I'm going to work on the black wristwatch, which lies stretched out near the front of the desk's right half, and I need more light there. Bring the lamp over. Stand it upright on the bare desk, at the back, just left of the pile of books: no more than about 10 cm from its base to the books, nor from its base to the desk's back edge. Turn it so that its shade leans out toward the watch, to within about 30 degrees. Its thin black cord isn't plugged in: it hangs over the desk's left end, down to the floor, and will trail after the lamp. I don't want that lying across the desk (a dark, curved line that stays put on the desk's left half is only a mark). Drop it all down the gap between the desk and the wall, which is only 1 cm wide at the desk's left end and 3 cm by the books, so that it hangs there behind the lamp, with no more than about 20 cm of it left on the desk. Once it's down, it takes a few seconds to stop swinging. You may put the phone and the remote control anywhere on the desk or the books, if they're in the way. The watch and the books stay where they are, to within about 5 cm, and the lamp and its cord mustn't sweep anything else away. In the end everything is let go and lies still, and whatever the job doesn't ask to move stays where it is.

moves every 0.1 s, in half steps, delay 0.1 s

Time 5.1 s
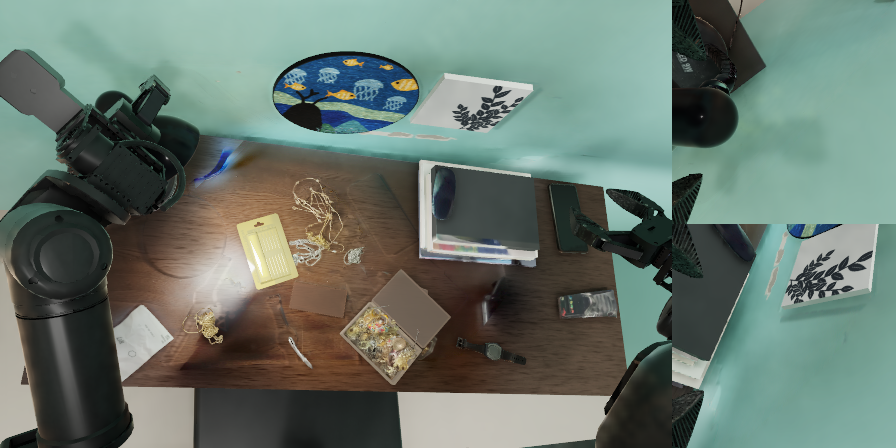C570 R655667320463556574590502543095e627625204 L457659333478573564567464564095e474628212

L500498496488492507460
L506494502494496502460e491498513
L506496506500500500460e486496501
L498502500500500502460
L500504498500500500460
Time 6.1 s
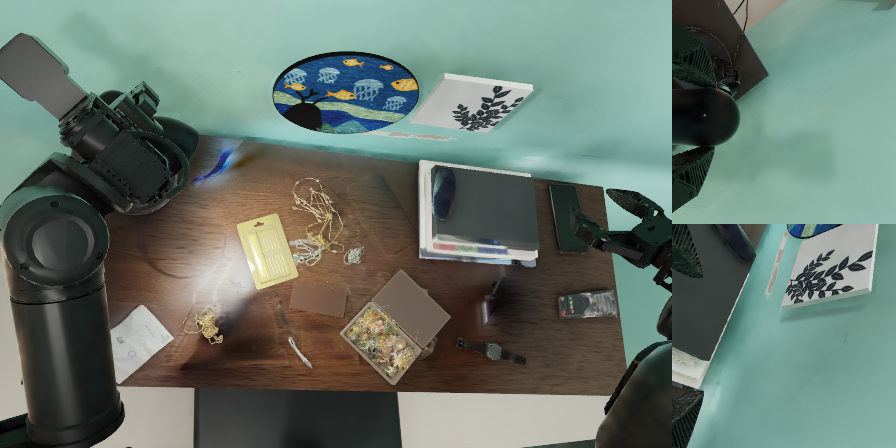C570 R655667320463556574590502543095e627625204 L457657332477577560568469566054e469625215

L463476514504532502460
L445482513502546502460
L429484514502556504460
L423480516504554504490
L427480516502548504490
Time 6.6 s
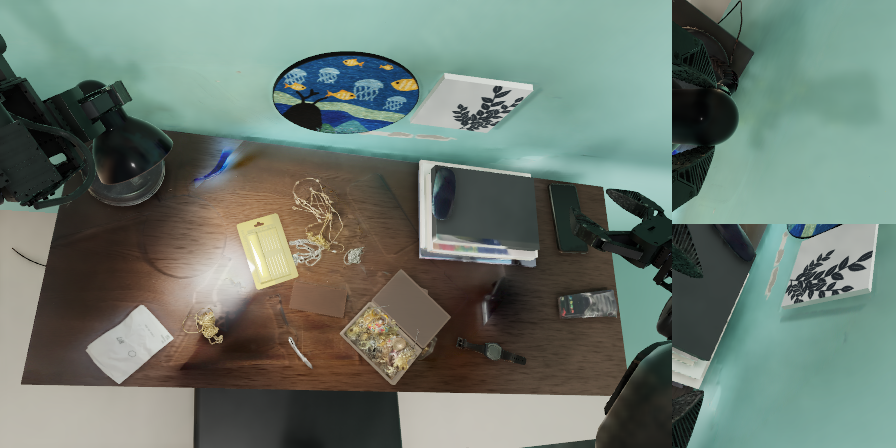C570 R655667320463556574590502543095e627625204 L448655335504576565589468532053e447612216

L443484517502542502490
L453488519502536502490
L461492518502532502490
L463494520504528502490
L471492520504520500490
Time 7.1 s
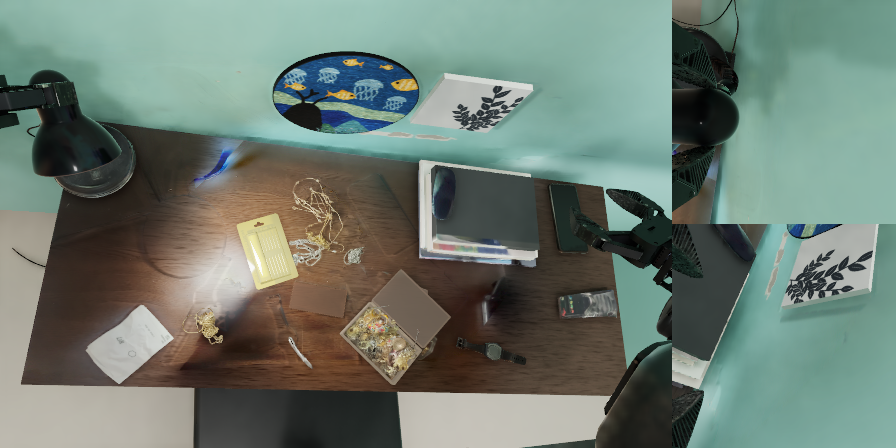C570 R655667320463556574590502543095e627625204 L436656337527576559595469497053e431592223

L479490517502514500490
L491490513502508502490
L497490510
L498490508
L498490508
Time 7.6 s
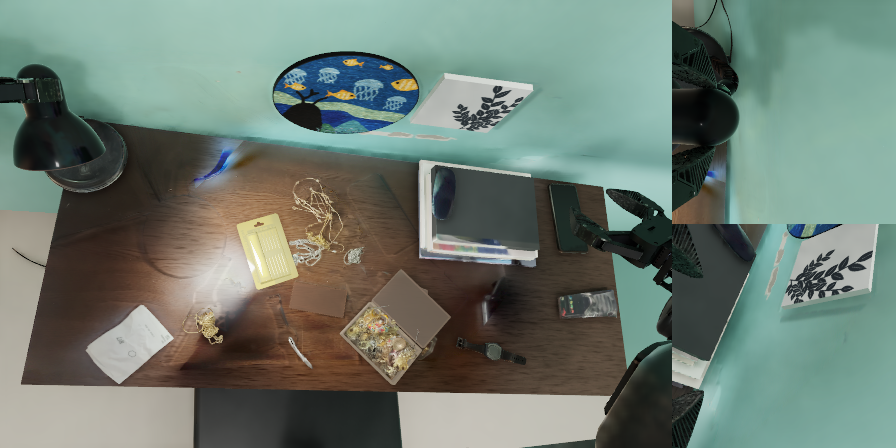C570 R655667320463556574590502543095e627625204 L433656338532576556594469489053e429587227

L498490508
L498490506
L498490506
L500492506
L502494504
L502494504
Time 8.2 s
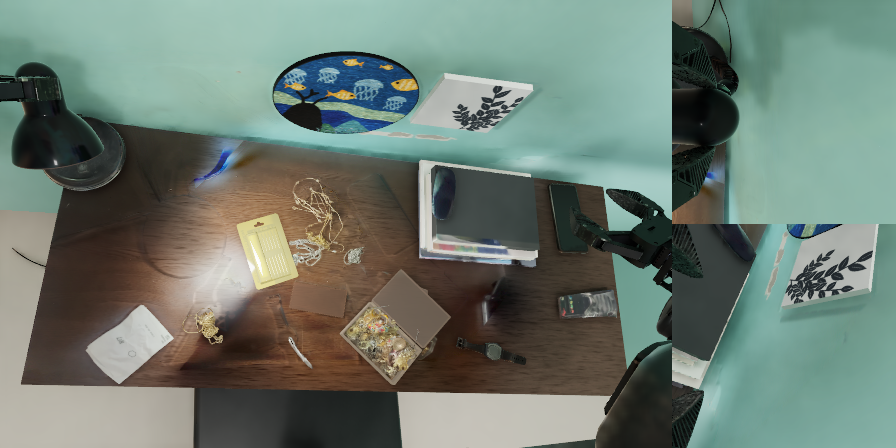C570 R655667320463556574590502543095e627625204 L433656339531576556595469489053e429587227

L500496502
hold
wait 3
L508500500
L518502499
L536504496500502498490
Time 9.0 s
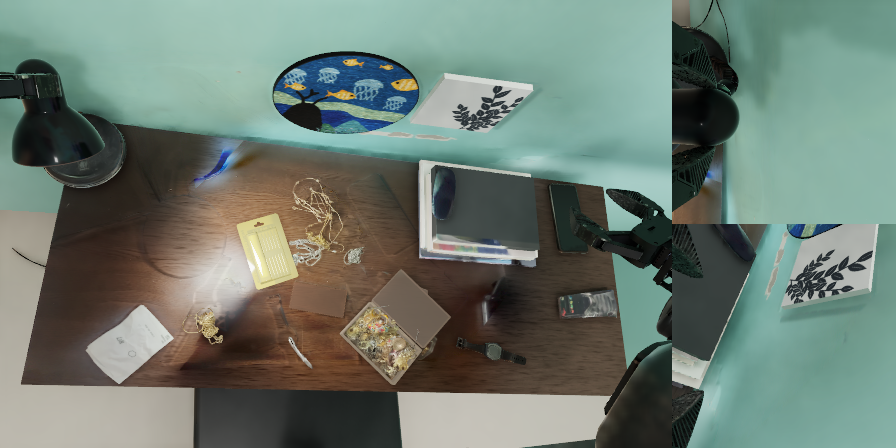C570 R655667320463556574590502543095e627625204 L433655339531576557595470489053e429588226

L548508495500504498490
L560506495
L566506495
L582502494
L592502493
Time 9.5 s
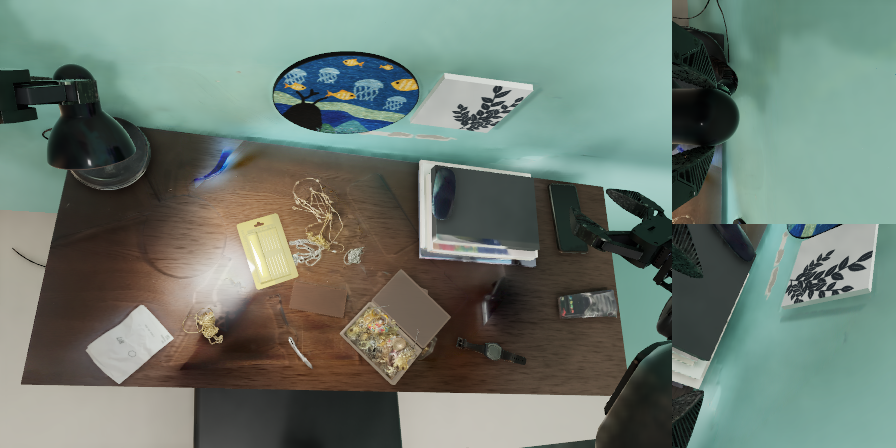C570 R655667320463556574590502543095e627625204 L446655339532576557595470488053e431592225

L596500493
L594500493
L594496493
L596494495
L598488495e541544516
